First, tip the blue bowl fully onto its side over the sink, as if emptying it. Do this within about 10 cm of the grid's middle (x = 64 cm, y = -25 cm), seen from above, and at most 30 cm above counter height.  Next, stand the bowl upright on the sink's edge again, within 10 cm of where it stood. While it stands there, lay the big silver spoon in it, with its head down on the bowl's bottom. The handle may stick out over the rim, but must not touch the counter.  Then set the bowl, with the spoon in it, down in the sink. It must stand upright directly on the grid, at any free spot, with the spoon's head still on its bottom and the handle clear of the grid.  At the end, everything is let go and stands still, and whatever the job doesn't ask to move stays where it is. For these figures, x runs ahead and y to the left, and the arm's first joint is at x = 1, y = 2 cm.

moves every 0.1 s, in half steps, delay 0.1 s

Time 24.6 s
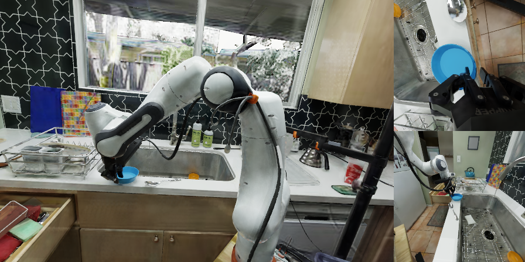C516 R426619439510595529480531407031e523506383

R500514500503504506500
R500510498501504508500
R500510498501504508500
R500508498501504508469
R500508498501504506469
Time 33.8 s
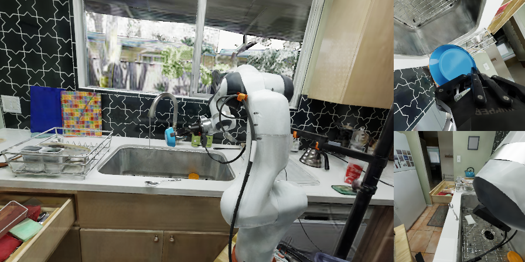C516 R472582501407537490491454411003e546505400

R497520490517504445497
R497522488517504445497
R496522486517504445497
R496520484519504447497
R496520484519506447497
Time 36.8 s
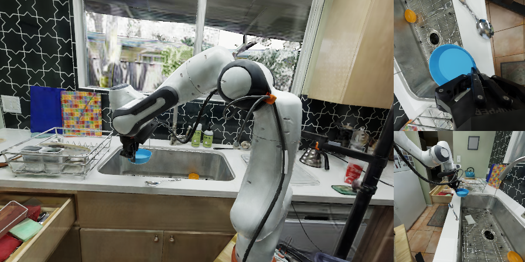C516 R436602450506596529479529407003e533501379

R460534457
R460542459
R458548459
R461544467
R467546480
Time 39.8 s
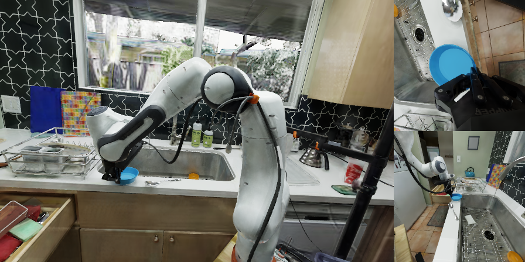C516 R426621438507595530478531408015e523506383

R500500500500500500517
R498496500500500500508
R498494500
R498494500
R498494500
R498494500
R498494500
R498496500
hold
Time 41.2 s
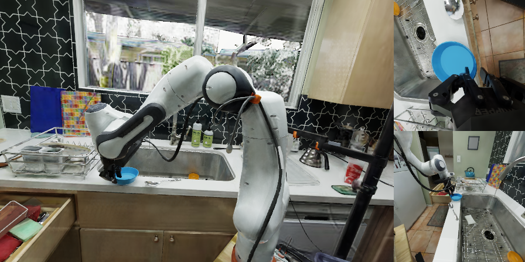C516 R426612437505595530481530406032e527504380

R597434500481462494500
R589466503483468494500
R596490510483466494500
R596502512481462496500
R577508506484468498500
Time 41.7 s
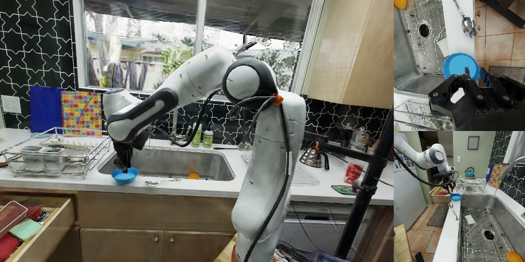C516 R439606440504598521501521402032e537500375

R580508512484466500500
R585510515484462500500
R570508511486468502500
R577510516484466502500
R579512516484462502500
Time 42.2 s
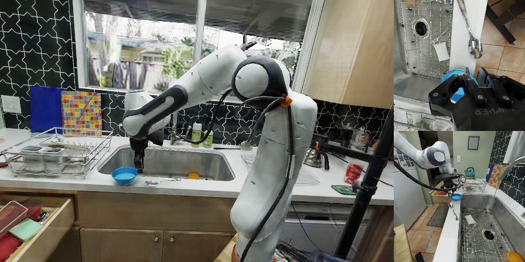C516 R452607444502599513520512403032e543499373

R568512512486468502500
R566512514486470502500
R560510509486470504500
R555510507486472504500
R551508506488476503500
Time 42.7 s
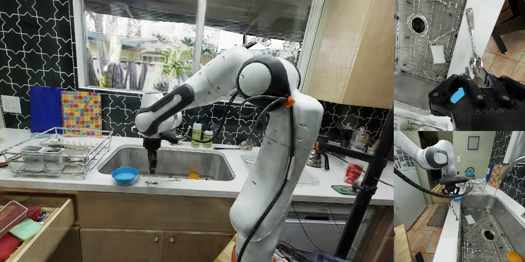C516 R462610448501600507535506407032e546498373

R540506501490482503500
R534504496492484501500
R530502494492486501500
R528502494492486501500
R530500494490486503500
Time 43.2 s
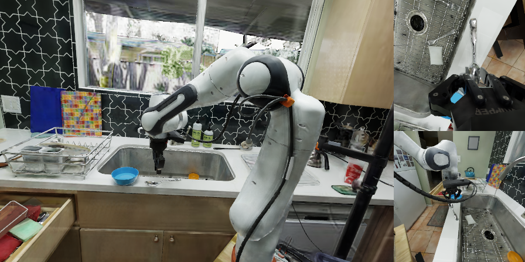C516 R467611451501600504543504410032e547498373

R530500494490488503500
R531500494490488501500
R527500492492490501500
R519500490494492503500
R515498488494494503500
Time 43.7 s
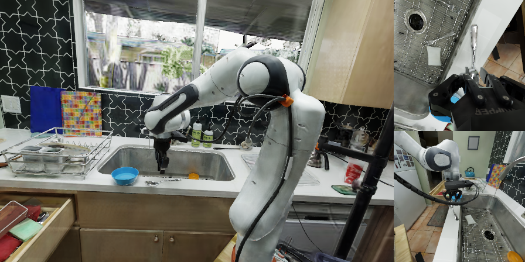C516 R470611452502600502547501412032e548498373

R512498486494494503500
R510498487494496503500
R511498489494496503500
R511496491
R507496493
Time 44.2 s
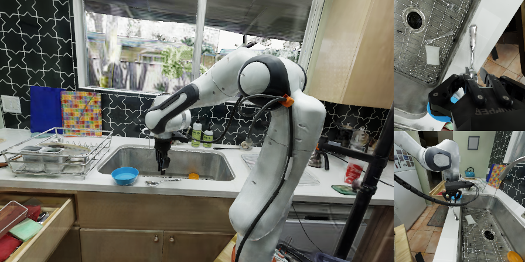C516 R471611451501600500548500412032e548498373

R503498496
hold
hold
hold
hold
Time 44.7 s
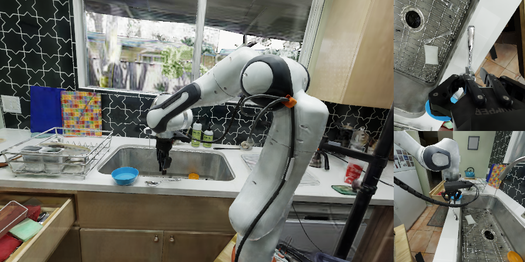C516 R472611450500600500549500413032e549498372

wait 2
R498524502
R499540504
R499554506500498500500
R495554511
R494550513
R492542513
R492536513
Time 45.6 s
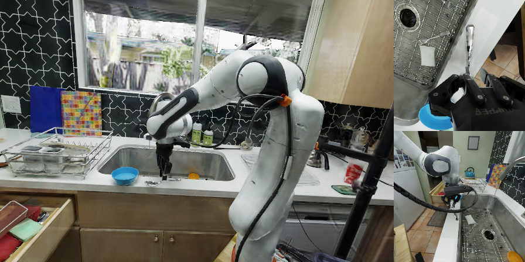C516 R473619449501600499549498413032e547498374

R492532513
R492530513
R492528513502498504500
R492524513
R492522513
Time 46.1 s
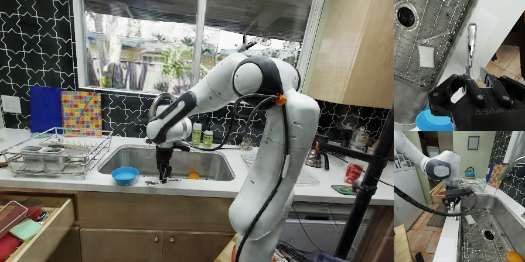C516 R473622450501600499550498413032e545498376

R491520511
R491516511
R493514511
R493512511
R491512511502498502468
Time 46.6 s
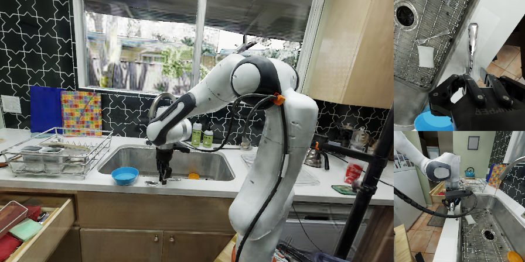C516 R473624450501600499550499413032e544499377

R493510509502498502468
R495508507502500500472
R499504504502500500482
R498500502500500500492
R500500502500500500495
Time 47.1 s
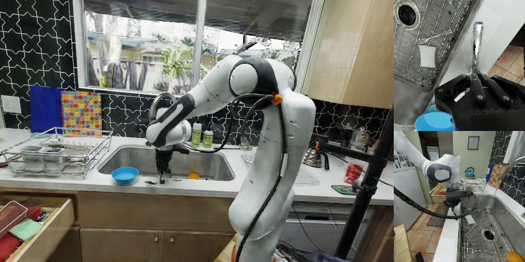C516 R472625451500600500551500414005e544499377

R500500502500500500495
R500500502500500500495
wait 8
R500476500
R498452500
R490408499501504496495
R485370494501508492495
R464364488504520481495
R446376485509532473495
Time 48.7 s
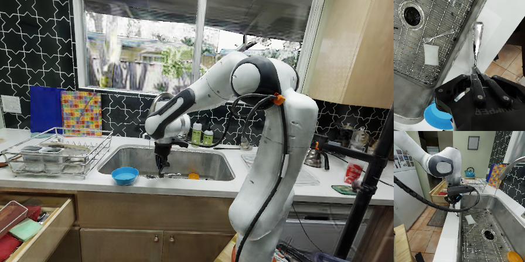C516 R468610452503600500547499412005e543499377

R429414483510540466495
R418448486511544462495
R413480497509548461495
R414500505509546461495
R435506510508536469495
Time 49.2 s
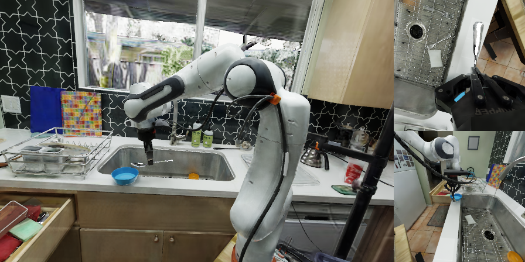C516 R455601449520598502527496404005e536501380

R443506511509532473495
R453500510509530475495
R457492508509528477495
R460488503509526479495
R470486502508520483495
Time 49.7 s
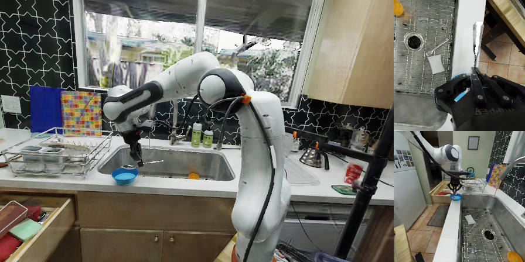C516 R446605450533594500512496401005e523508388

R476486501508518485495
R480486503508516487495
R482486500508516487495
R482486500508516487495
R482486498508516487495
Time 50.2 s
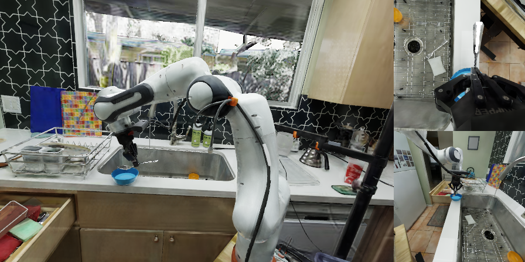C516 R442605450538593498505496400005e516512392

R484486500508514487495
R490486499509510489495
R496484501507508491495
R500482500507508493495
R504480499507508493495
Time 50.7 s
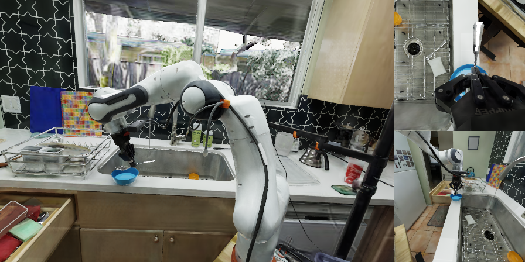C516 R439606450540592498502497400005e513515393

R506480497507508493495
R503484496505506495495
R499490496
R500496498
hold
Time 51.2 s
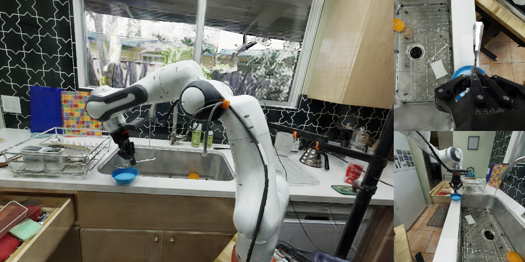C516 R440603450543590499499500400005e512515393

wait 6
R500514500
R502528500
R502546500
R500556500
R500558502
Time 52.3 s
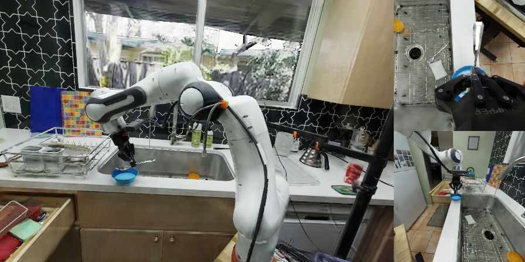C516 R440608450544590499499499400005e511516394

R500552502
R502542502
R502534502
R502528502
R502526502
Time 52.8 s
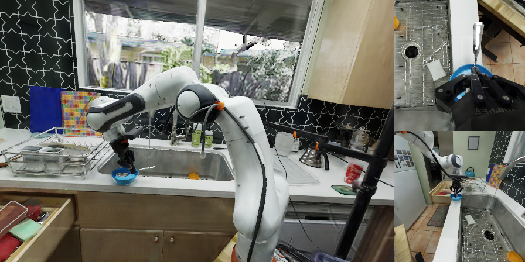C516 R440615450544590498499499400005e509518395

R504520501
R504522501
R504522501
R502518502
R502514502
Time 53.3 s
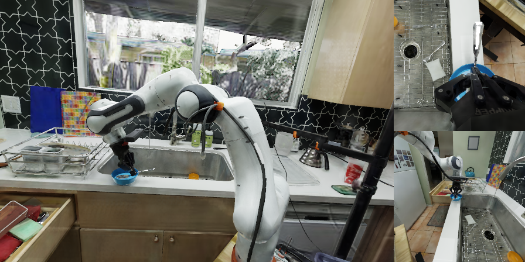C516 R440617450544590498499499400005e509518395

R502510502
R502508500
R502508500
R504506499
R506502499
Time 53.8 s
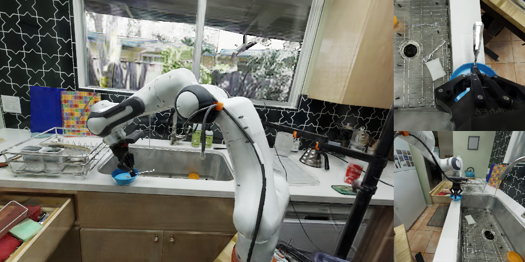C516 R439619450543590499499499400005e509518395

R506500497
R506500497
R506500497
R504500498
hold
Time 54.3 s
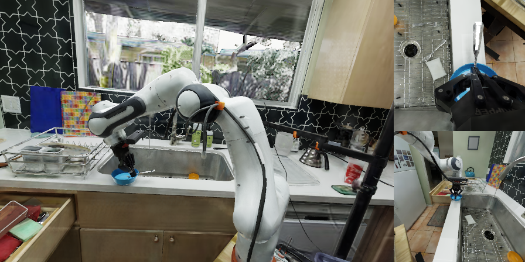C516 R440619450542591499499500400005e510518395

hold
hold
R500500500500500500514
R500500500500500500513
R500498500500500500512
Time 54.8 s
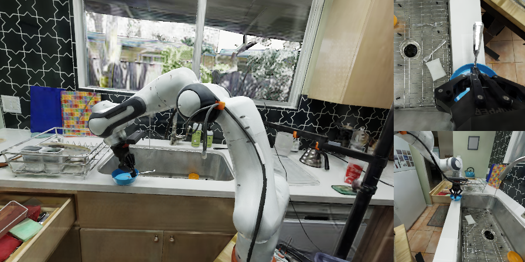C516 R440619450543590499499500400015e510518395

hold
R496496501
R496496501
R496496501
R498496500
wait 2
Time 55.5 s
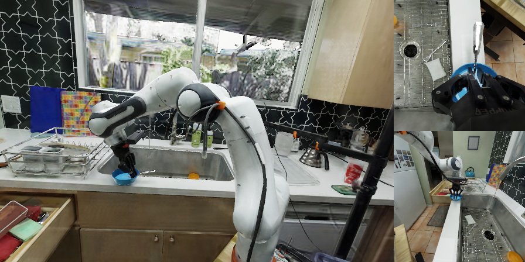C516 R440619450542591499499500400018e510517395

hold
R490484499
R482466500
R466448486507502509500
R458434473516504516500
R460442457523506523506
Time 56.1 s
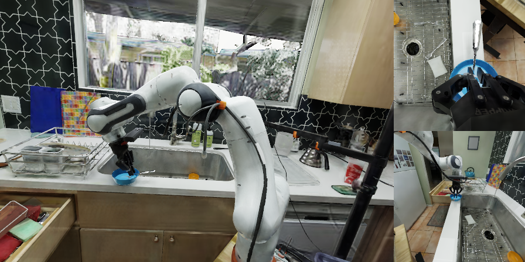C516 R436614449538592502498503400018e512516393

R465456450528508529506
R479476444528508531507
R491490447528508529500
R505500461521506522500
R510502466518504518500
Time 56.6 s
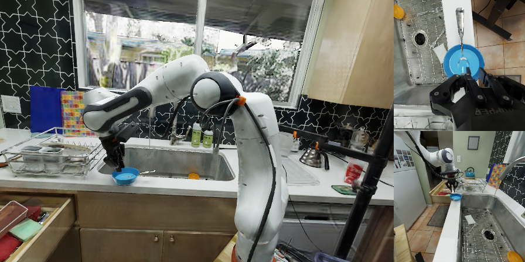C516 R427607441521596516491519402027e519508385

R511504472516504516500
R507504475516504516500
R505504477514504514500
R508502481509502509500
R506500483509502509505
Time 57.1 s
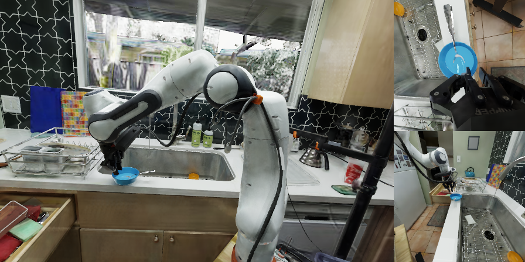C516 R426608436511596525486526404027e525504380

R504500485509502509505
R500500486511504511500
R502502486509502509500
R505502489507502505500
R507502495
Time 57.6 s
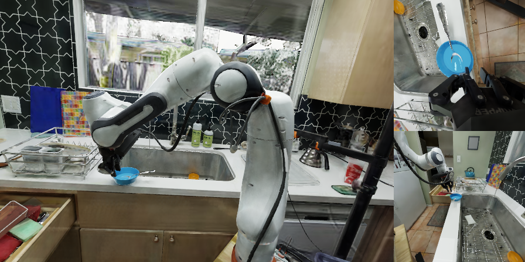C516 R425608434506595530483530406032e528503378

R508500499
R506500501
R504500501
R504500501
hold
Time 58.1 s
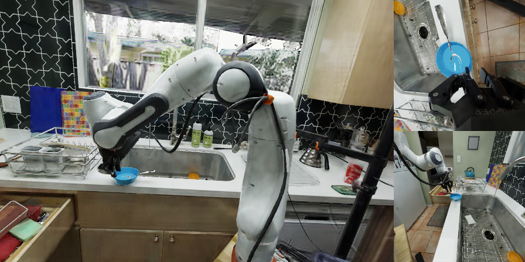C516 R426608433506595530483531407032e529503377

hold
hold
hold
hold
hold
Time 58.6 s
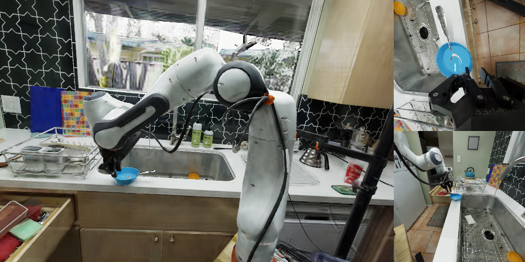C516 R426608433506595531482531407032e529503377

hold
R501522506
R503538512
R506550515
R502550514
R498546512
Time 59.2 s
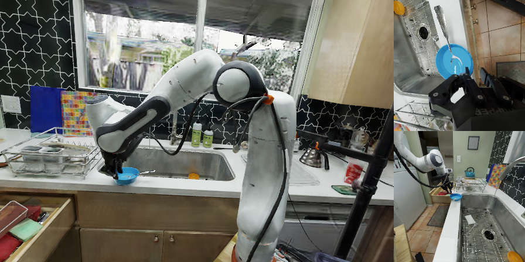C516 R428612435506595531483532407032e529503377

R496540513
R494536513
R494532513
R494530513
R493528511
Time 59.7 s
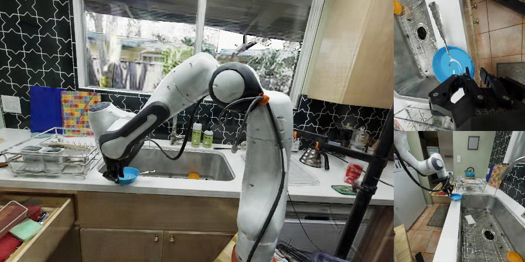C516 R429617436506595531483532407032e527504379

R493526511
R493524511
R493520511
R493518509
R493514509
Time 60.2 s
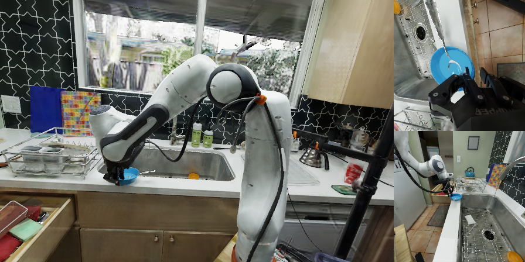C516 R429619436506595531483532407032e526504379

R493514509
R493512509498500500468
R493512509498500500468
R493512507498500500472
R495508505498500498482
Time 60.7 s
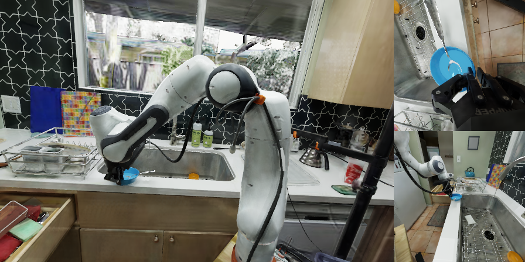C516 R429620437506595531482531407008e526504380

R492504501500500498492
R496502499500500498495
R496502497
R498502496
hold
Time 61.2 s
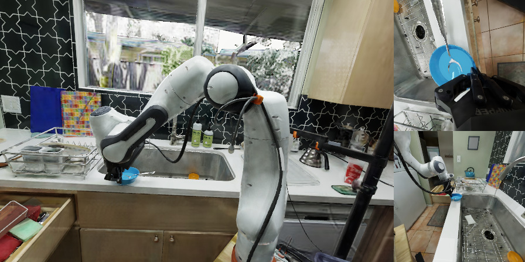C516 R428620437505595531483531407004e525505380

hold
hold
hold
R504502498
R504502499
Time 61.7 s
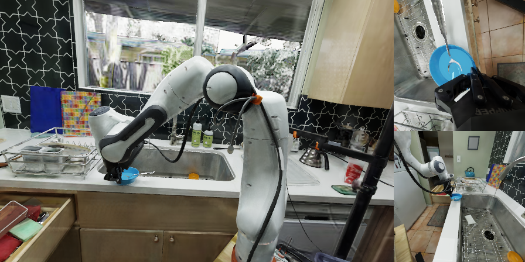C516 R428621437506595531482531407004e525505380

R504502499
R504502499
R504502499
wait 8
R504488499
R504476499
R513448508498504500496
R522420517498508500496
R535400534500516502496
R544390547501520504496
R533410536501514506496
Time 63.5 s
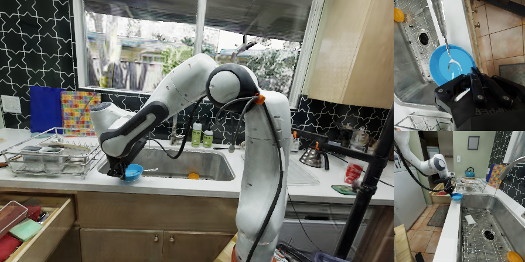C516 R433614441511595530476532408004e527504380

R519434522499508506496
R503456506499502506496
R496470497
R496472497
R496472497
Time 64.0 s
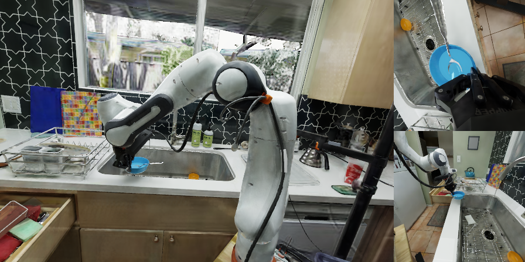C516 R436609444511595530471532410004e531502378

R496472497
R496476499
R498486500
R500496500
hold
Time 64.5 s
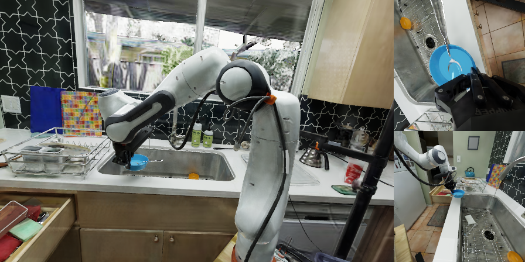C516 R435605444509595530471531409004e532502378

R500506500
R500506500
R500506500
R500504500
R500504500
R498504500
R498504500
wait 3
